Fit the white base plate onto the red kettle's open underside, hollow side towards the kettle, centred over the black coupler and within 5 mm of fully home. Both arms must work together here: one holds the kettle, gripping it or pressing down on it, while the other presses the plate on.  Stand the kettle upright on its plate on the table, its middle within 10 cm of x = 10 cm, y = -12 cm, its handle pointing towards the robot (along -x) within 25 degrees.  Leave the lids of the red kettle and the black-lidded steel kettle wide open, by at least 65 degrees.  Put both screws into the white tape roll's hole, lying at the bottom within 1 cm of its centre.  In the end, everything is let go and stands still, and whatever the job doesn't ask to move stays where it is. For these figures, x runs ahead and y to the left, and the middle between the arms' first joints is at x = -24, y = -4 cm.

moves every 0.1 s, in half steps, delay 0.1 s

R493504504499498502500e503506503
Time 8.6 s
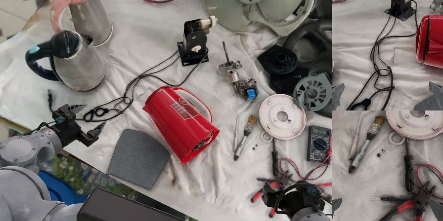C572 R579699259503583556600502492082e600584181 L444698310549559564580499440082e375606226

R468518513493494506500e508524514
R437532528489488511500e515550533
R404540543486480516500e518570551
R379540552481472520500e517584570
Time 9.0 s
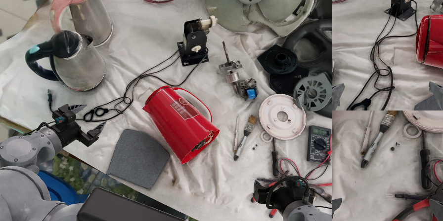C572 R571704262495587549600507498082e602591185 L444698310549559564580499440082e375606226

R356534550479466522500e514590587
R345518555481460520500e505586602
R345504547480454518500e496578613
R351490539481452515500e486566614
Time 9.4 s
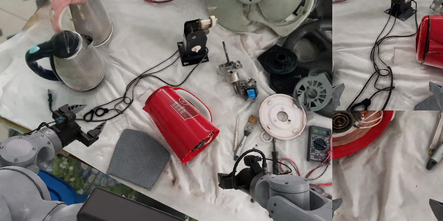C572 R543710269473592529596522519082e604607202 L444698310549559564580499440082e375606226

R368480526484454511500e478554610
R391476518489460507500e475538596
R420478512493468504500e477526575
R452486505494480502500e484516548
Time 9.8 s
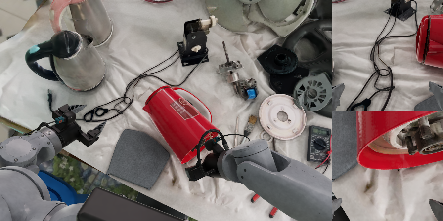C572 R520707272461592507584532543082e601616221 L444698310549559564580499440082e375606226

R479492506498492501500e491506521
R495498505
hold
hold
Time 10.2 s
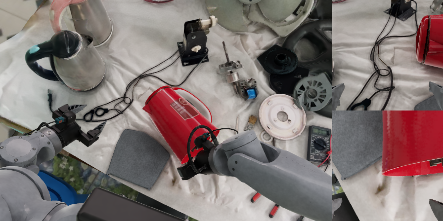C572 R515706272460592503581533547082e599618226 L444698310549559564580499440082e375606226

hold
R493508506507502502460
R488516510512506507460
R486520502510506508466
R492520500510506506485
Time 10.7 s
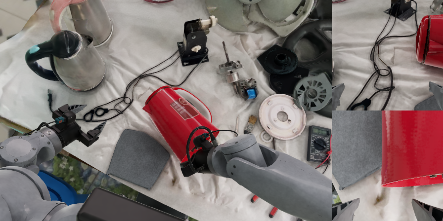C572 R514708275458590510582533548044e599619225 L444698310549559564580499440082e375606226

R492514500505504505495
R494512500501502504500
R491510507503502503500
R489510505
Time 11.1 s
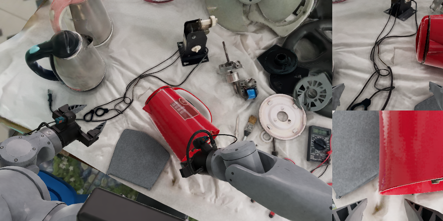C572 R512710276456588516582533547034e598621224 L444698310549559564580499440082e375606226

R488510503502500501500
R492506502
R492504502
R493504504501502502500
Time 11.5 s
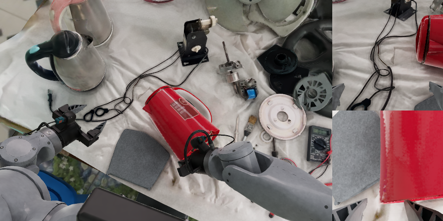C572 R511712277455588517582533547034e597622224 L444698310549559564580499440082e375606226

R491504505
R493504504
R493502506502500501500
R493502506
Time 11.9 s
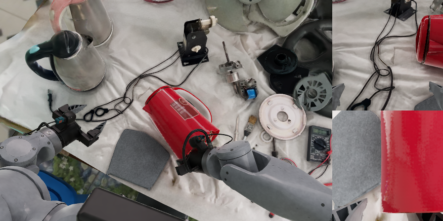C572 R509712278455587518582533547034e597623225 L444698310549559564580499440082e375606226

R494504502
R494502502
R494502502
R495502504502502501500
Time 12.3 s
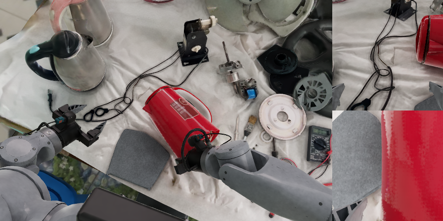C572 R508713279454587519582533547034e596623226 L444698310549559564580499440082e375606226

R495502504
R496504501
R497502503
R495502504
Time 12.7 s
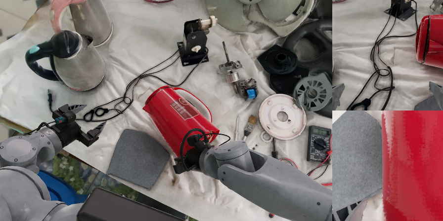C572 R508713280454587520582533547034e596624226 L444698310549559564580499440082e375606226

R495502505
R495502504
R495502504
R496502501501500502500
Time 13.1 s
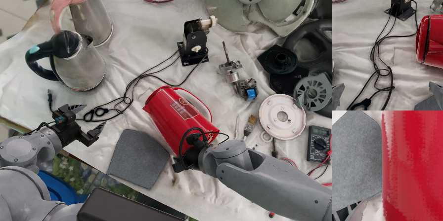C572 R507714281454586520582533547034e595625227 L444698310549559564580499440082e375606226

R498500501501500502465
R500500500500500500465
R500502500500500500480
R500500500502500499495
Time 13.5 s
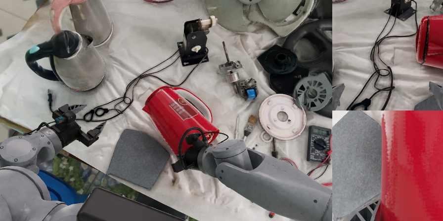C572 R507714281453586520582533547006e595625227 L444698310549559564580499440082e375606226

R500500500502500499495
R500500500500500500495
hold
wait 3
R495490505500516500495
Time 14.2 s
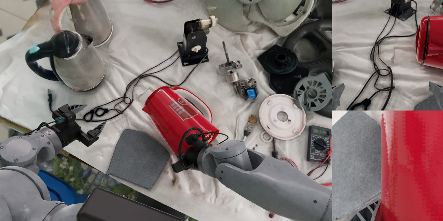C572 R507714281454586520582533547006e595625227 L444698310549559564580499440082e375606226

R490484509500530500495
R484486511502534501495
R482492511502534501495
R482496511501534502495
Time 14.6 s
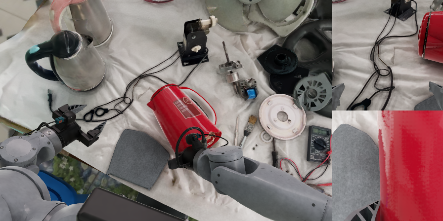C572 R506712283459586530590532529005e594628225 L444698310549559564580499440082e375606226

R481496514501534502495
R484498517501534502495
R484498517501532502495
R488500510500520500495
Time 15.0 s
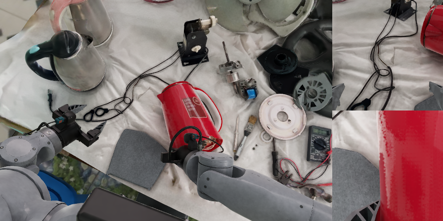C572 R503712286468586539594533505005e590633224 L444698310549559564580499440082e375606226

R490500509500518500496
R492500515500522500496
R492500515500522500496
R494498508500512500496
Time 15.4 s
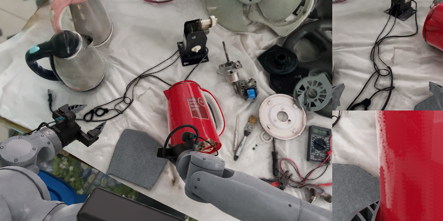C572 R502712288474586544594533491005e586638225 L444698310549559564580499440082e375606226

R496498507500510500496
R497500511500514500496
R495500512500516500496
R496500509500514500496
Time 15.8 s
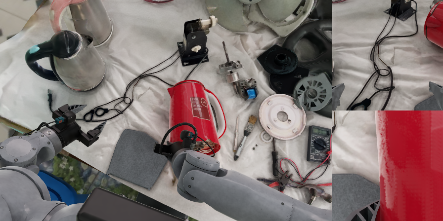C572 R501712290478586546593533482005e584640226 L444698310549559564580499440082e375606226

R496500509500512500496
R498500507500508500496
R500502506500506500496
R502504506500508500496
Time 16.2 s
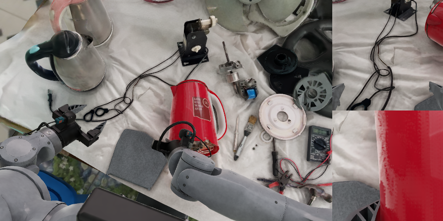C572 R500712292481586547591533476005e581642227 L444698310549559564580499440082e375606226

R502504506500508500496
R502504506500506500496
R502506506499506498496
R503506503499508498496
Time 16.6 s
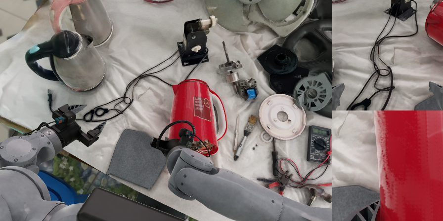C572 R500712293483586548590534472005e580643227 L444698310549559564580499440082e375606226

R501504504500506500495
R501504504500506500495
R502506506499508498495
R501506504499506498495
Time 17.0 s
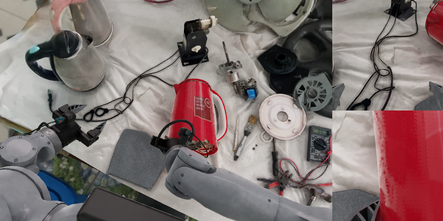C572 R499713294485586549589534468005e578644227 L444698310549559564580499440082e375606226

R501504504500506500495
R503504503500506500495
R503504503
R504504501
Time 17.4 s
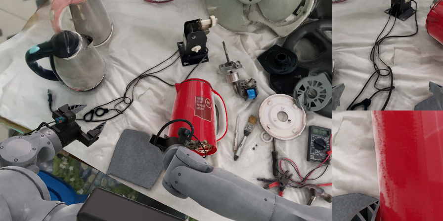C572 R499713295487586549587534465005e577645228 L444698310549559564580499440082e375606226

R504504499
R504502499
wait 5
R502502499499502498539
R502502499499502498539
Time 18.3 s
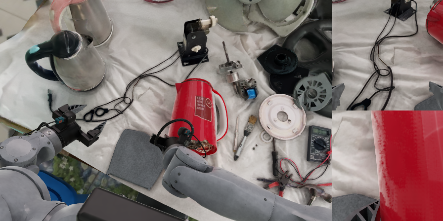C572 R500714295488586549587533464010e577645228 L444698310549559564580499440082e375606226

R494498502501500502529
R494498500501500502509
R494498500
R494500500
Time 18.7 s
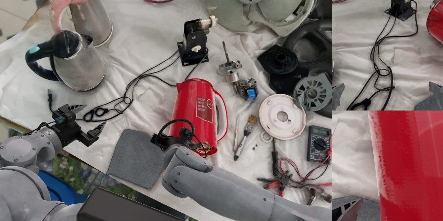C572 R500714295489586549587532463043e577646228 L444698310549559564580499440082e375606226

R496498499
R496498499
R494498500
R496498499
R496498499
R496498499
R496498499
R496498499
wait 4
R499498496500494500500e507494504
R500490485502482499500e527474513
R507480467499470498500e550448524
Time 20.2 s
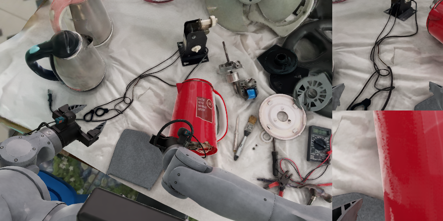C572 R499713294486586549588533467043e578644228 L444698310549559564580499440082e375606226

R522474446495464495500e567422525
R540472429493462496500e576404520
R553472413487466497500e574392506
R561472406481474497500e567394494
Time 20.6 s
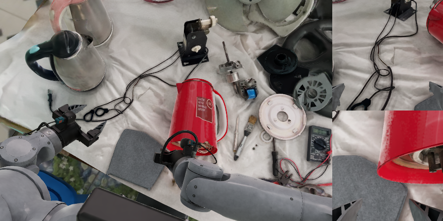C572 R502709280474589539594533489043e590630232 L444698310549559564580499440082e375606226

R553468413482482501500e553404483
R542470433486490502500e538424479
R526478460490496501500e522452483
R513490486e509480493
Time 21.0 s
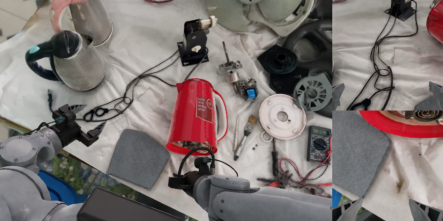C572 R510704262469592523594533496043e600613230 L444698310549559564580499440082e375606226

R506496500
hold
hold
hold
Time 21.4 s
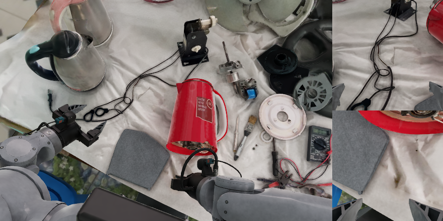C572 R511703262469592522594533496043e601611229 L444698310549559564580499440082e375606226

hold
R507508504499502498500e500500500
R533526514496508493500e499496504
R568550527490516488500e500492508
R602568545489526482500e499488513
R634576558489534476500e498484517
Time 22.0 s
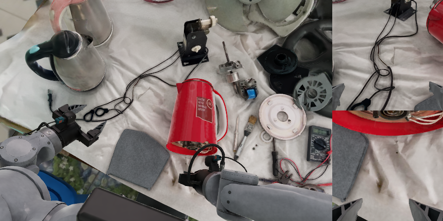C572 R520710265476595520595527486043e601610230 L444698310549559564580499440082e375606226

R660574570491540474500e499482519
R684564580493546473500e500478521
R700546586497550474500e498476521
R709526590501552473500e497474519
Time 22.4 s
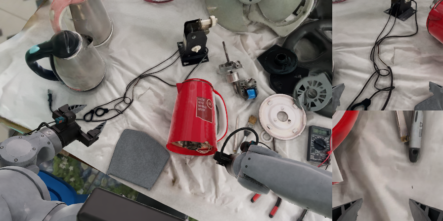C572 R553724277498599516589509455043e600606233 L444698310549559564580499440082e375606226

R711504587506552476500e497474519
R699486582511550478500e498474517
R682472572513544478500e498478515
R649464560514536482500e497482513
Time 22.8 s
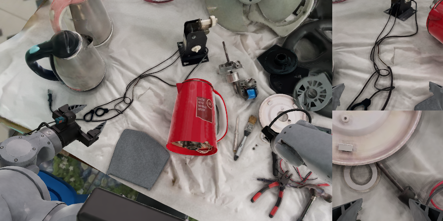C572 R594725293519597516567499426043e600601237 L444698310549559564580499440082e375606226

R612466546511528489500e498484509
R568476529508516492500e498490507
R528490513503506495500e499496504
R505498503
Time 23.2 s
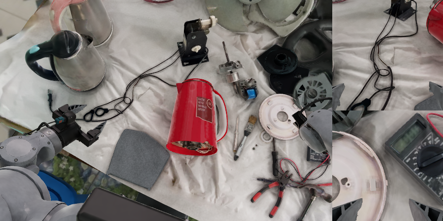C572 R613719301529594518553500416043e600599238 L444698310549559564580499440082e375606226

hold
hold
hold
R501512502500500500478
R501524504500498500478
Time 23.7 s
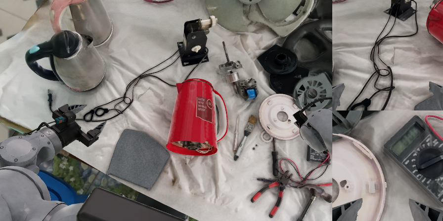C572 R614719301529594518553500415039e600599239 L444698310549559564580499440082e375606226

R499530502500498500488
R499526502
R501524502
R501522502
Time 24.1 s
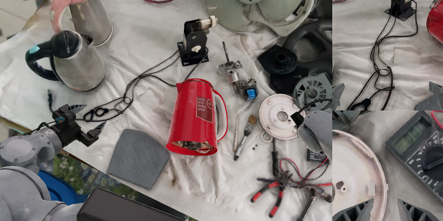C572 R614724302529594518554500416022e598602241 L444698310549559564580499440082e375606226

R498520501
R499518502e497520497
R501514502e498520494
R501514498
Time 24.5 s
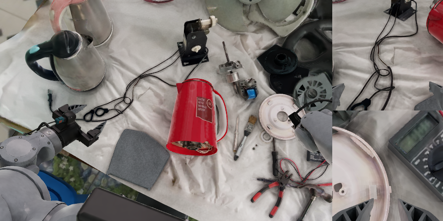C572 R614728303529594519554500416022e597606242 L444698310549559564580499440082e375606226

R503514495
R500512500
R498510501
R498510501
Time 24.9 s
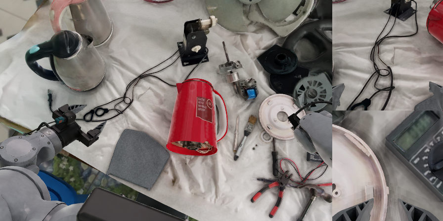C572 R614730302529594518554500416022e596608242 L444698310549559564580499440082e375606226

R498510501
R498508501
R500506500
R500506500
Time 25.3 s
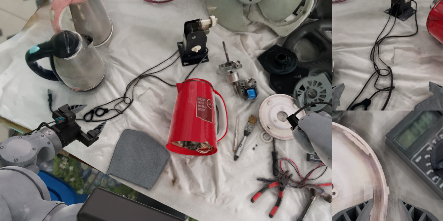C572 R614731302529594518554500416022e596609242 L444698310549559564580499440082e375606226

R498508501
R498506501
R498506501
R500506500
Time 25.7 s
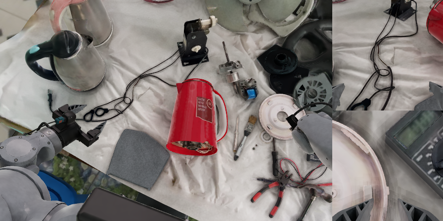C572 R614732302529594518554500416022e595610242 L444698310549559564580499440082e375606226

R498506501e500512494
R498506501e500512494
R501508498
R503508495
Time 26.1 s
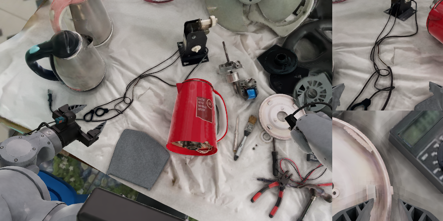C572 R614734302529594519554500416022e595611242 L444698310549559564580499440082e375606226

R500506500
R498504501
R500502500500500500478
R500502500500500500478
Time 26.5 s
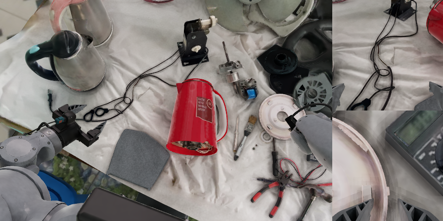C572 R614734302529594518554500416016e595612242 L444698310549559564580499440082e375606226

R500502500500500500491
R498502501500500500495
R498502501501500502495
R498502501501500502495
